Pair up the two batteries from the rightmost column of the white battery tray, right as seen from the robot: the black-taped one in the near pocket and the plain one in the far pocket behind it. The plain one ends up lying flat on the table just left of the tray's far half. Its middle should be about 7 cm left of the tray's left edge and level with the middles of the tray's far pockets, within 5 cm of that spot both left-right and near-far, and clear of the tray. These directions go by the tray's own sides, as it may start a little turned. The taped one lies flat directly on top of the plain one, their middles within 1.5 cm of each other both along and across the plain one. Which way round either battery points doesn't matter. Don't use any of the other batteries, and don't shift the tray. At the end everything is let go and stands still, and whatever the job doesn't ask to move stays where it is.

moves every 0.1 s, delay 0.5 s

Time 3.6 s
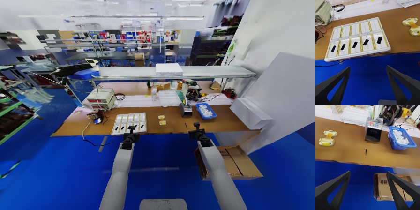C542 R588683365506560579599484505089e584655213 L445691360491565576599514500089e455655210 E500542

R499480500e499480500 L501481499e500480500
R499488500e500487500 L501488499e500487500
R500494500e500494500 L500495499e500494500
R499497500e499497500 Le500497500
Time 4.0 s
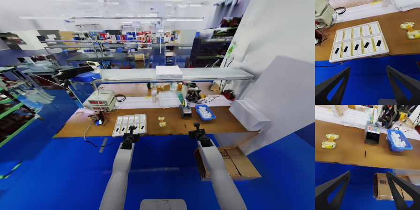C542 R586680367505560580598484506089e584651215 L443687361490565575599514501089e455651211 E500542

R499499499e499498499 Le500498500
Re499498499 Le500498500
hold
hold
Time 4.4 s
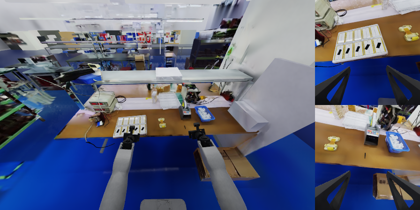C542 R586687368506560580599484505089e583658216 L443695362491565575599514500089e454659213 E500542

R499498500
R500498500
hold
R500498500
R499498500
hold
L500498500
hold
R500498500
R500498500
L500498500
B504503498
R500498500 B508506495
B512509493
B514511492
R500498500 B515512492
R500498500 B515513492
B515513492
R500498500 L500498500 B515513492
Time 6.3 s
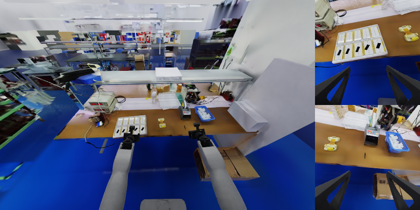C542 R586687368506560580599484505089e583658216 L443695363491565575599514500089e454659213 E500542

L500498500 B516512492
R500498501 B516512492
R500498500 L500498501 B516512492
R500498500 B515512492
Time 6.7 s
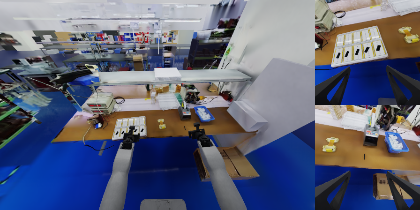C541 R583685365507560579599484504089e578656213 L440692362492565576599514499089e449656212 E500542

B515513492
R500498500 B515513492
R500498500 B515513492
B516512492
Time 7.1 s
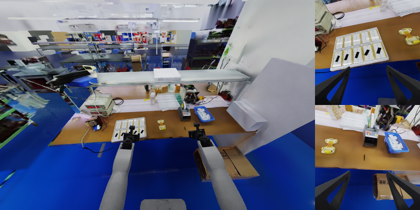C542 R586683367506560579599484505089e582655215 L442691362491565575599514500089e453655212 E500542

B516512492
R501498500 B516512492
R501498500 B515512492
B515513492
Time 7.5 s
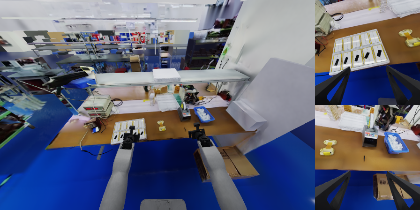C542 R586685359506560579599484505089e582656207 L443692354491565576599514499089e453656204 E500542

B515513492
B515513491
B516512491
B516512492
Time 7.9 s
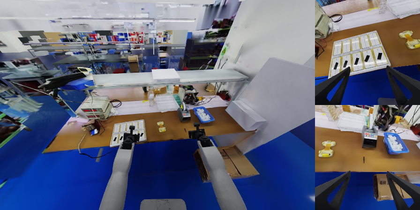C541 R584684366506560580599484505089e581655214 L441691360491565575599514500089e452655211 E500542

R500498500 B516512492
R500498500 B515512492
B515513492
B515513492
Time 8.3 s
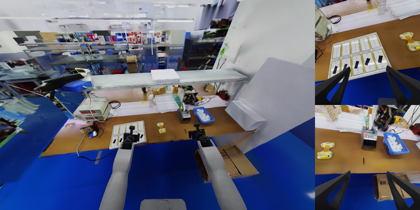C542 R582684364507560579599484503089e576655213 L439691362492565576599514498089e447655212 E500542

B515513492
B515512492
B515512492
R500498500 B515512492
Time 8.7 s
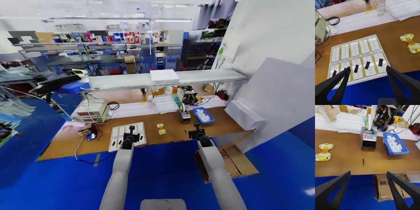C542 R586689365506560579599484505089e582660213 L443696361491565575599514499089e453660211 E500542

B515512492
B516513492
L500498500 B516513492
B516513492
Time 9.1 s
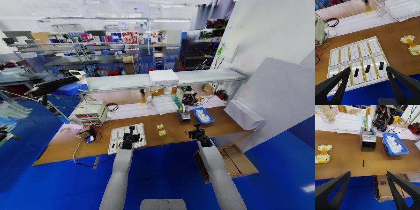C542 R587687363506560579599484505089e582658211 L443695359491565575599514499089e454659209 E500542

L501498500 B515513492
L501498500 B515512491
R500498500 L500498500 B515512491
L500498500 B511509494
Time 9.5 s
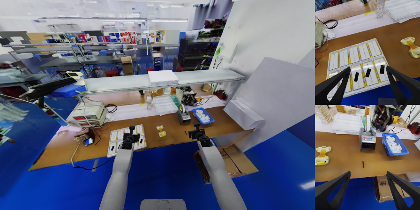C542 R583683368506560579599484504089e579654216 L440691364491565575599514499089e450654214 E500542

B508506497
B504504499
L500498500
L500498500
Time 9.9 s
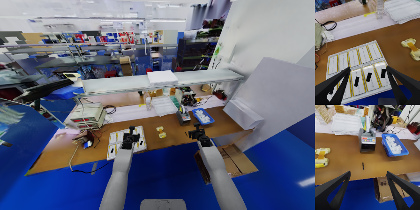C542 R588684361507560579599484504089e582655209 L444692358492565576599514498089e453656208 E500542

L500498500
R500498501 L500498500
L501499502e500498502
R500498500 L504504506500499498500e499498507
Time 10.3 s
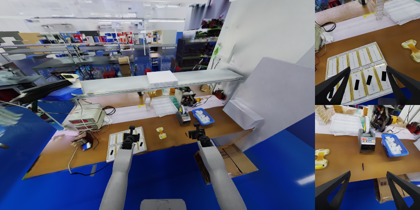C541 R581681363506560579599484504089e576652211 L437688359491565575599514499089e447652209 E500542

L507511512499498497500e497498514
L511516520499498496500e496497522
R500498500 L510518526499497496500e495496528
L507521527498495496500e494495532
L506524527497493495500e493494535
L503525526496492496500e493493536
L498524524496492497500e493491536
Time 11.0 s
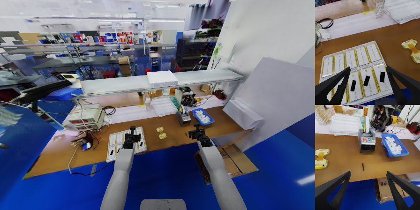C541 R581681363506560579599484504089e576652211 L440693361492567574599510501089e447652212 E500542

L493523521495491498500e492490535
R500498500 L490521517495491499500e493490533
R500498500 L487517515495492500500e494490529
R500498501 L487513511496492500500e494491524
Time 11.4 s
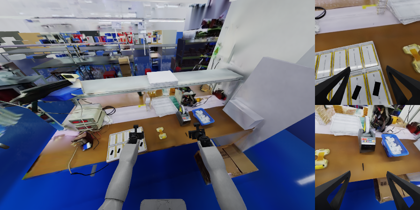C541 R581681363506560579599484504089e576652211 L444704370492570571600503509089e445651224 E500542

R500498500 L488509508497494500500e495492518
R500498500 L492504506498497501500e497494511
L494500503e498496505
L499497502
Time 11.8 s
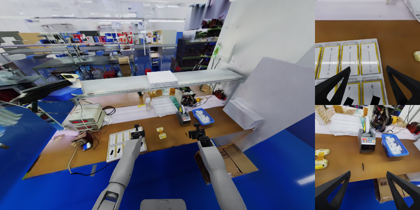C541 R581681363506560579599484504089e576652211 L443715377486576564598500521089e443648236 E500542

L499497501
L499498500
L500498500
L500497500
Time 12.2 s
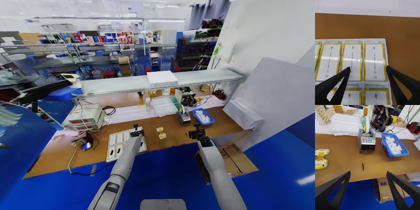C541 R581681363506560579599484504089e576652211 L440720379481579559596502528089e441646243 E500542

R500498500 L500498500
R499498500
R500498500
L500498500
L500498500
R500498500 L500498500
L500498500
hold
L502501504500500500478
L505503508500500500478
L506503509500500500489
L508501510
L509502509
L507502507
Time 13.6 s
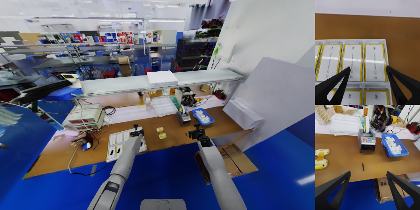C541 R581681363506560579599484504089e576652211 L439720379481578559596502528084e441646244 E500542

L505501505
L505500505
L503499503
L503498502
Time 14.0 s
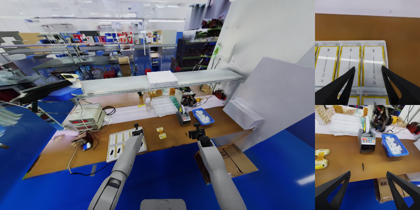C541 R581681363506560579599484504089e576652211 L440722382481578559596502528066e443645247 E500542

L503498501
L502498501
R500498500 L503498501
L502498501
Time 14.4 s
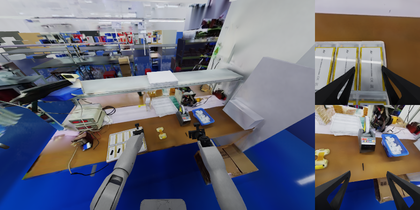C541 R581681363506560579599484504089e576652211 L441723384480579559596502528066e444644249 E500542

R500498500 L502498500
L501498500
hold
R500498500
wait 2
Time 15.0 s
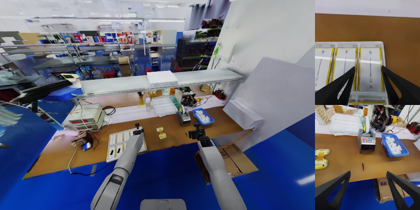C541 R581681363506560579599484504089e576652211 L442723384481578559596502528066e444644250 E500542

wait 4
R499498501
L501499501
L502500503
L502500504
L502499504
L501498503
hold
hold
hold
L500498500
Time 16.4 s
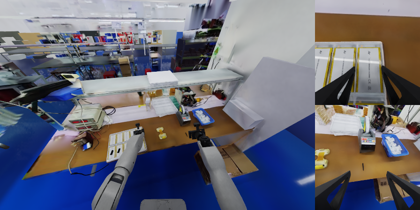C541 R581681363506560579599484504089e576652211 L443724385481579559596502528066e445644251 E500542

hold
L500498500
L500498500
L500498500
hold
L500498500
R501498500 L500498500
L500498500
L500500501
L500503501
L500505501
L500505501
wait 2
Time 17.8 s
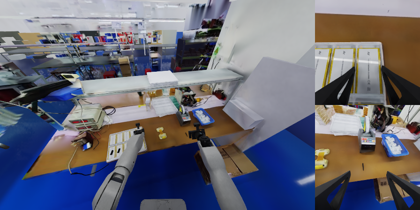C541 R581681363506560579599484504089e576652211 L443724385481578559596502528066e445643252 E500542

L501498500
L501498500
L501498500
hold
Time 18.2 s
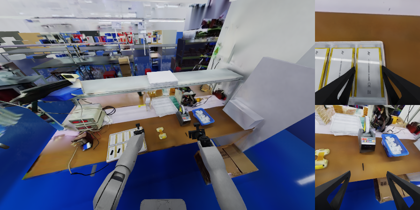C541 R581681363506560579599484504089e576652211 L443726386481578559596502528066e446643253 E500542

L501498500
L501498500
hold
L500498500
hold
L501498500
hold
L500499500500500500485
L500498500500500499485
L499498500500499500492
R500498500 L498498500500499500492
L499498500500500500492
L499494500
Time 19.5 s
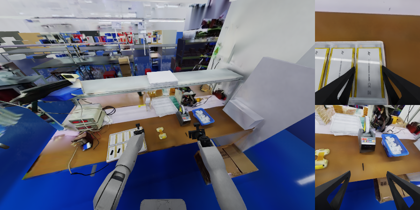C541 R581681363506560579599484504089e576652211 L443726386481578559596502528062e446643253 E500542

R500498500 L498490500
R500498500 L499484500
L499480501
R500498500 L496479501
L495481500
L496489499
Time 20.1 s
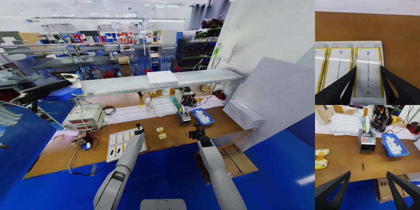C541 R581681363506560579599484504089e576652211 L444726386481579559596502528059e446643253 E500542

L497495499
L497498499
R500498500 L497498499
R500498500 L497497500
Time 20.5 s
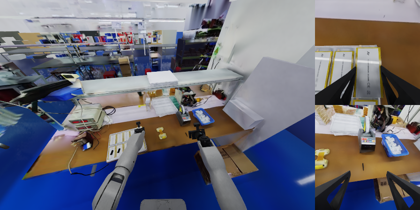C541 R581681363506560579599484504089e576652211 L445718387482578560596501528059e445644251 E500542

L497497500
R500498500 L497497500
R500498500 L498498500
R500498500 L499498500
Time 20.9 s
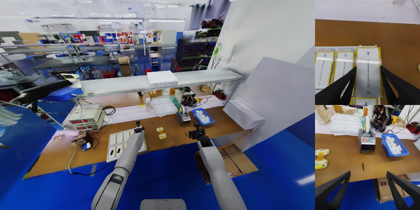C541 R581681363506560579599484504089e576652211 L444717387482578560596502528059e445644250 E500542

hold
R500498500
R500498500
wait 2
R500498500
L500498500
hold
R500498500
L493498498
L486498495
L477498492
L472499491
L468499490
L466499489
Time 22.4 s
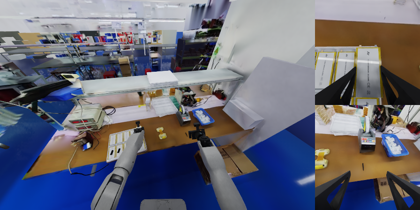C541 R581681363506560579599484504089e576652211 L444717386481578560596502528059e444644250 E500542

L462499487
L458499486
R500498500 L453499484
R500498500 L450499483
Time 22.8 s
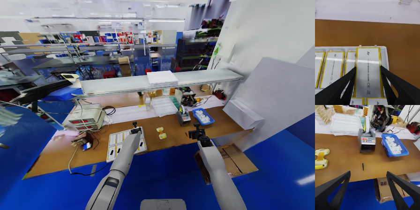C541 R581681363506560579599484504089e576652211 L435717384481578560596502528059e439644247 E500542

L445498482
L442498481
L437498479
L434498478
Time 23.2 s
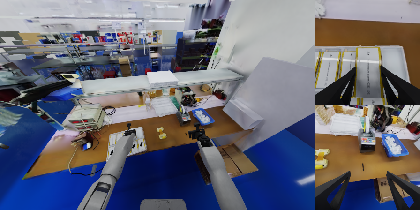C541 R581681363506560579599484504089e576652211 L421717379482578560596501528059e430644242 E500542

L434499478
L435499479
L440500480
L444499481
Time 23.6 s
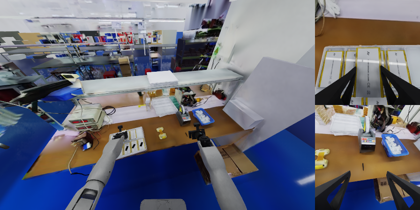C541 R581681363506560579599484504089e576652211 L400717372482578560596501528059e418642236 E500542

L449498484
L452499485
L458505486
L463511488
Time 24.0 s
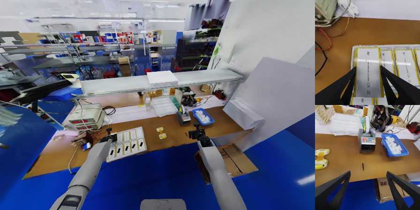C541 R581681363506560579599484504089e576652211 L376716365482578560596501527059e406638232 E500542

R500498500 L476520492
R500498500 L486522498
L498521502
L503520504
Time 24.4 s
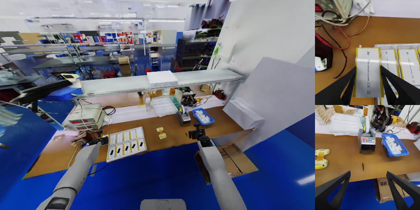C541 R581681363506560579599484504089e576652211 L357717358482578559596502527059e398633231 E500542

L503516504
L502512503
L502507502
L501505502
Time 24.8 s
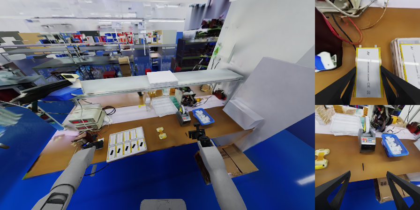C541 R581681363506560579599484504089e576652211 L346726354480579558596503528059e397631235 E500542

R500498500 L501502502
L501499502
L501498502
L501499501
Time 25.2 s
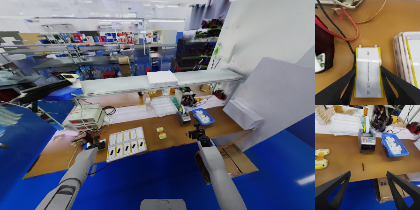C541 R581681363506560579599484504089e576652211 L347732355481579559596502528059e401632241 E500542

R500498500 L501498501
L502498502
hold
hold
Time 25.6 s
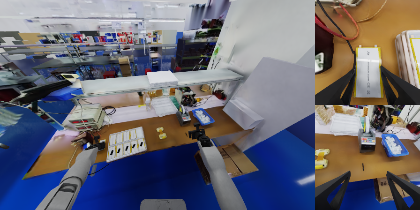C541 R581681363506560579599484504089e576652211 L347733355481579559596502528059e401632242 E500542

R500498500
R500498500
hold
hold
R501498500
L500498500500500500517
L500498500500500500517
L500498499500500500512
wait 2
R500498501
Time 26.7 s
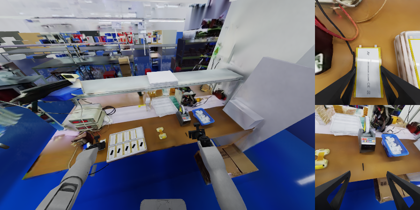C541 R581681363506560579599484504089e576652211 L347733355481578559596502528061e401632243 E500542

hold
L500490500
L500482500
L499475499
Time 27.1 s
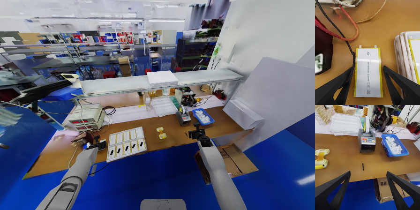C541 R581681363506560579599484504089e576652211 L347733355481578559596502528075e401632242 E500542

L494471496
L500467495
L508465496
L528477494500501500492
L542489492500501500492
L557501490
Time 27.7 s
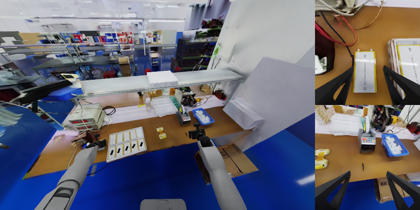C541 R581681363506560579599484504089e576652211 L349726357482578560596501528075e399632237 E500542

L567508489
L570507490
L571504491
L572503491
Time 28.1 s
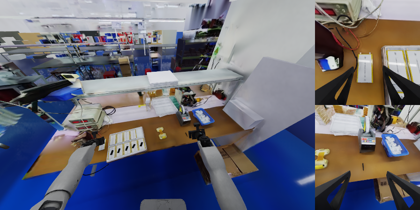C541 R581681363506560579599484504089e576652211 L352713356479577560596503529069e396632227 E500542

L574503491
L574504491
L572503491
L566502492
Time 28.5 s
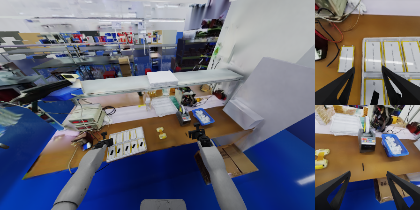C541 R581681363506560579599484504089e576652211 L376714353480577560596503528067e403638218 E500542

L562501493
L555501493
L551500494
L545500494
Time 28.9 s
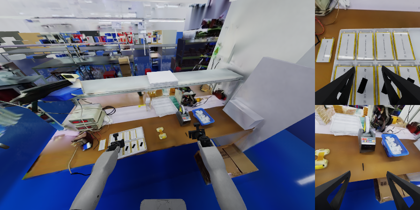C541 R581681363506560579599484504089e576652211 L403715351480577560596502529067e415645213 E500542

L541500495e517502498
L535501497e514501501
L530502500
L520503503
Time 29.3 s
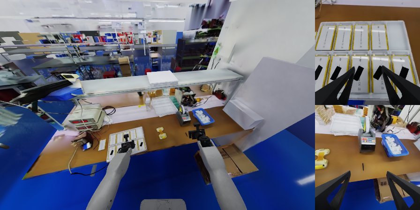C541 R581681363506560579599484504089e576652211 L426715348481577560596502528067e427649210 E500542

L517505506
L512507507
L509507508
L507506507
